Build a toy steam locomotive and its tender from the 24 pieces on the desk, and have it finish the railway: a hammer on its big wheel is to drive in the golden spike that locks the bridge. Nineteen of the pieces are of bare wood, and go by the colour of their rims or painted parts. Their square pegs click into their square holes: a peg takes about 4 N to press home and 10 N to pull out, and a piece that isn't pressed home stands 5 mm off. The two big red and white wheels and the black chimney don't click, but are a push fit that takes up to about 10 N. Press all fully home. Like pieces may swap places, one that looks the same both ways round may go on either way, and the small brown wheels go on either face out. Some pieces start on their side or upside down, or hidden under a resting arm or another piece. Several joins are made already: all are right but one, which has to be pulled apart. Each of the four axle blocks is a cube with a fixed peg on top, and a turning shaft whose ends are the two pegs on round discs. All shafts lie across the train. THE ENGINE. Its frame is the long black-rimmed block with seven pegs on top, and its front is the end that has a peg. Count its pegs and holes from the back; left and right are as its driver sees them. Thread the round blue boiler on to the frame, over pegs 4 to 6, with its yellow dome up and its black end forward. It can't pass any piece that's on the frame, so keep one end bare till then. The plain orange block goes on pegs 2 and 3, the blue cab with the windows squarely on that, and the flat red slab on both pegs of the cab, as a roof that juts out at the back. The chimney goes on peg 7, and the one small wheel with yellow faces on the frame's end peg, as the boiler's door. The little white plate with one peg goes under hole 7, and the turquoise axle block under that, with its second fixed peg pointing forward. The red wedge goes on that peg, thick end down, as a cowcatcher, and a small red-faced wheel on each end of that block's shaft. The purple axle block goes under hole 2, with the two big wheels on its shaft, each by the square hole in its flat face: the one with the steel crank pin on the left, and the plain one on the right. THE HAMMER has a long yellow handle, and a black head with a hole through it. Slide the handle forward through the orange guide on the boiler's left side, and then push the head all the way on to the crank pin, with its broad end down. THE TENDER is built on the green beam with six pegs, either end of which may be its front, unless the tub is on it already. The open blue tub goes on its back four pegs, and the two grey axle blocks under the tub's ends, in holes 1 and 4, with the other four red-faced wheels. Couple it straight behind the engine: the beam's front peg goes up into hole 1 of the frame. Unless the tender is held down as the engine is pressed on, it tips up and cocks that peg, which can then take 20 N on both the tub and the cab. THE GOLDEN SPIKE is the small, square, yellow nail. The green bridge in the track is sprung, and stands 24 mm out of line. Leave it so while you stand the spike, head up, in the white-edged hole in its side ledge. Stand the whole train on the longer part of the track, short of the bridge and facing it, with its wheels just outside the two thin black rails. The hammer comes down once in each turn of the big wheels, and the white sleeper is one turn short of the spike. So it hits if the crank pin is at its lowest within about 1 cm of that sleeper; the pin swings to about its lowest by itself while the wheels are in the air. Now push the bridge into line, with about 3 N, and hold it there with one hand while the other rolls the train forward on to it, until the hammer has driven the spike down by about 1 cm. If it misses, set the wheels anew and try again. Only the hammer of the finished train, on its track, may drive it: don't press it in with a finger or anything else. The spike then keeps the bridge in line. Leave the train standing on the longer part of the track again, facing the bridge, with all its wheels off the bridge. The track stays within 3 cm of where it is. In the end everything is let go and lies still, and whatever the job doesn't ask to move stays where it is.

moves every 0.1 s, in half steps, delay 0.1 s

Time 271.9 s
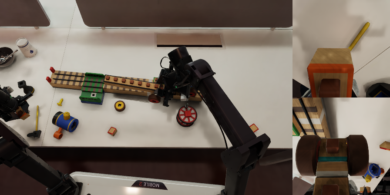C564 R509674343448584519482511402032 L370701325500600500573500568031

R533438512527496516490 L567476537502510500490
R521446515523496516490 L550480528502508500490
R523450514519494519490 L550484524502506502490
R533450514518494523490 L558484524502508502490
R541444511520494527490 L572482531502512500490
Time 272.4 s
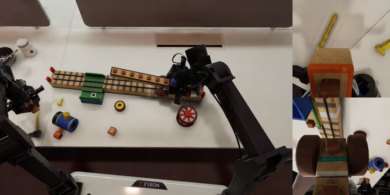C564 R518665344442576528481521404032 L382697331499600500578501563031

R529448514520496521490 L554488520502508498490
R527456512521494517490 L551490516502506500490
R535462510525494514490 L559488518502506500490
R549458510529494514490 L578488522502510500490
R537460513527496512490 L557490516500508500490
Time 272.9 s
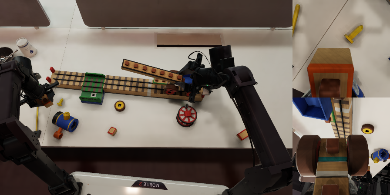C564 R531658346435565538477531408032 L399695337499600500583500555031

R533466510527494510490 L553490512502506500490
R539474507529494510490 L561490512502508500490
R549472508535494508490 L577490512502510500490
R537472511531496506490 L557494508500508500490
R532476506531494506490 L554494504500506500490
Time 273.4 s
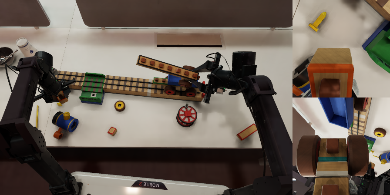C564 R542656347433557548475543413032 L412694340500600501587500549031

R540482501532494506490 L562494503502508500490
R550486502534494504490 L581494504502512498490
R539482507530496502490 L556494502502508498490
R534484500530494500490 L554498500502506498490
R540490493534494500490 L564498497502508500490
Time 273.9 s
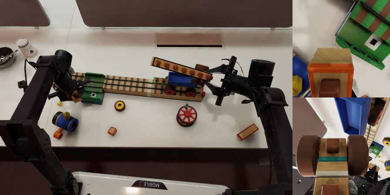C564 R554657347434548557474557422032 L426694341500600501591500542031

R549494490536494499490 L580498496502512500490
R538490499530496498490 L558496498502508500490
R532488494530494496490 L552498494502506500490
R535492485534494496490 L562500492502506500490
R545496479536494493490 L577502488502510498490
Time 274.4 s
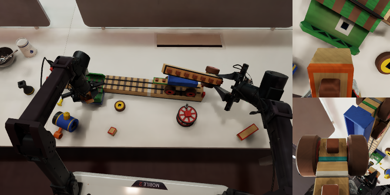C564 R564660344435540565475569433032 L441694340500600501594500535031

R533492490530496494490 L557502490502508498490
R525486486530496494490 L553504488500506498490
R526486478529496492490 L561506484500508500490
R532488474531494492490 L577508478500512500490
R523488484525496492490 L555508486500508500490
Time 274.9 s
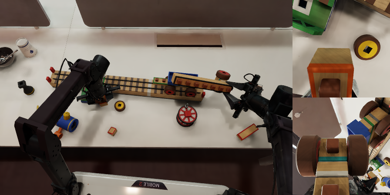C564 R574663339438532572477581445032 L456695336501600501596499527031

R513484487522494492490 L549510484500506500490
R511480485522494492490 L555512478500506500490
R509480483522494492490 L572514471500510500490
R507484489518496495490 L553510478500508500490
R500484496514494497490 L549512478502508500490
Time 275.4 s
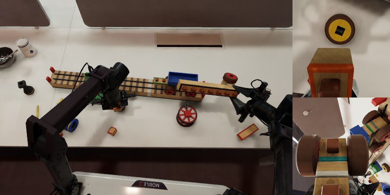C564 R578663336441527576481587454032 L471697331501600500598499519031

R498484498510494497490 L554516472500508500490
R496484500510494497490 L567518463500510500490
R496486500508494499490 L548514472500506500490
R496484500508494499490 L544516473500506500490
R496486500508494499490 L550520468500508500490
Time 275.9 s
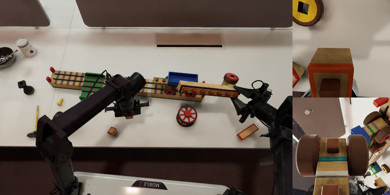C564 R578662335440526576482588456032 L483701324501600500599499512031

R498488500506496500490 L561524457500510500490
R500492502 L546518469500508500490
R500496502 L540522469500506500490
L544530465500506500490
L549534458500508500490
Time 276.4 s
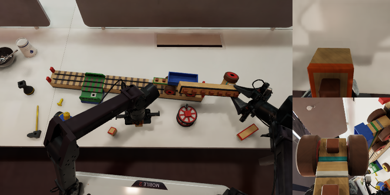C564 R578661335439523576483589458032 L493706316501600500600500505031

L536524471
L523526484502502500490
L515530489
L515532487502504502490
L511522489
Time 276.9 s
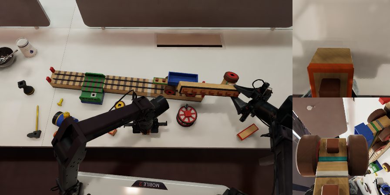C564 R578661335439523575483589458032 L500713310500600500600500501031

L508518495
L502518500
L500518502
L500512502
L500510502
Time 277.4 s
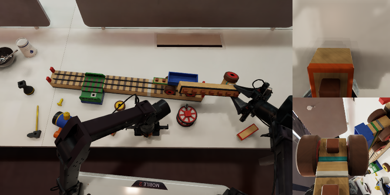C564 R578661335439523575483589458032 L501717309500600500600500500031

L500514500
L500518500
L500514502
L500506502
hold
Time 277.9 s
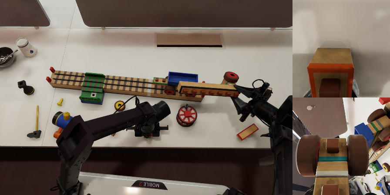C564 R578661335439523575483589458032 L502720309500600500600500500031

hold
hold
L498502500500500500517
L498500500500500500517
L500500500500500500515
hold
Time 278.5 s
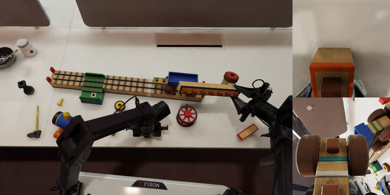C564 R578661335439523575483589458032 L501720309500600500600500500045

hold
hold
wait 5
L500478500500500500536
L500456500500500500536
L498438498500500500523
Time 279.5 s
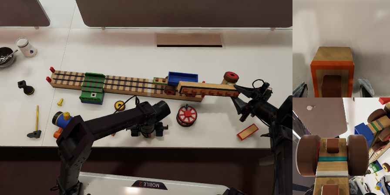C564 R578661335439523575483589458032 L501718309499600500600501500069

L496432496500500500505
R490508495500496498490 L485428493500498500500
R477516492500490498490 L477424494502496500500
R473522488500488498490 L475426494504496500500
R462532479500484498490 L469430494506494498500
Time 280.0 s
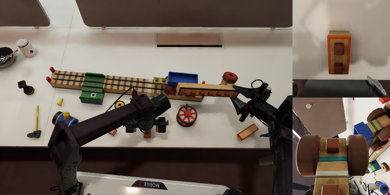C564 R576662334436523573485590459032 L499700309501600502600499501082

R456540475500480496490 L461432493506492498500
R450540472500478496490 L455430493506490500500
R466524480500484498490 L470456496504494500500
R468524478500486498490 L466460494504492500500
R464528475502482498490 L455454491506490500500
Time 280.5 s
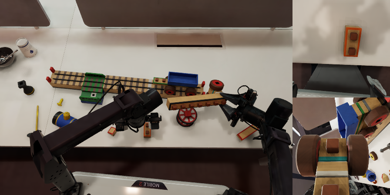C564 R568668331428525565492590457032 L493688307502600506600497505082

R458534469500480498490 L443442490510488499500
R468522476500484500490 L461464493506492500500
R476520480498488500490 L457474493506490502500
R478518480500490500490 L445472492508486501500
R474522476498488500490 L431458491512484501500
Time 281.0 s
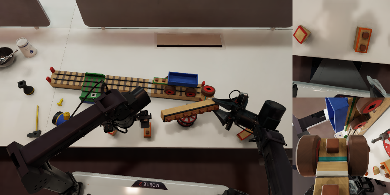C564 R561673326422525558498591458032 L483678306503599513599496512082

R481516481498490502490 L454472495508488501500
R489506489500494502490 L450484498508486503500
R495504492 L438488499510480503500
R495504492 L428482499514476503500
R495504492 L426492503517472507500
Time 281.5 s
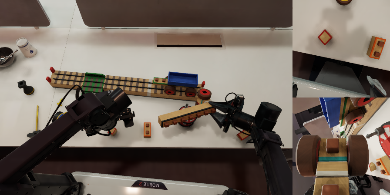C564 R559674325420525555500591458032 L469672305500598522597495524082

R495504492 L424506510517468509500
R496502494 L449508510513476507500
R498500496 L453516519513474507500
L448528528515468509500
L440538534515464515500
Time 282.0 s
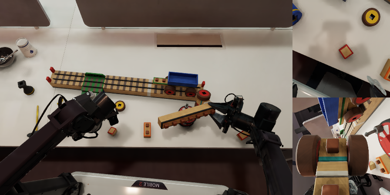C564 R558675324420525554500591458032 L455674306488595530590497543082

L445542538515464517500
L466530529511476511500
L468534528511476511500
L462542533511472513500
L464540529509476513500
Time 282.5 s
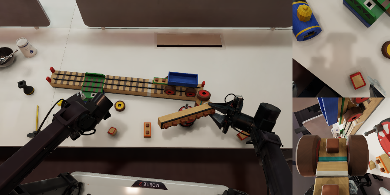C564 R558675324419525554500591458032 L444683313471590533578502562082

L464540527509478513500
L458546527509474515500
L460544525507476516500
L457544521507476518500
L451546520507476518500
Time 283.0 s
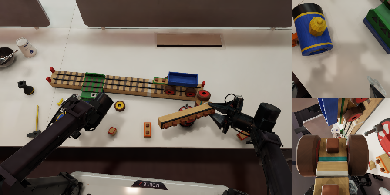C564 R558675324419525554500591458032 L435694318455584530565507576082

L453544515507478518500
L457532511509480515500
L460522505509482513500
L462518501507484514500
L468514500505488512500
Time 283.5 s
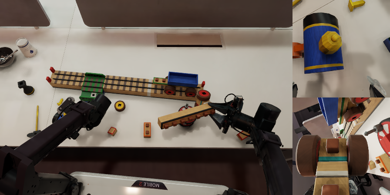C564 R558675324419525554500591458032 L426702320442577526551510585082

L474512502505490510500
L478506500505492508500
L480502497505492508500
L480500495505492508500
L478500496505492508500
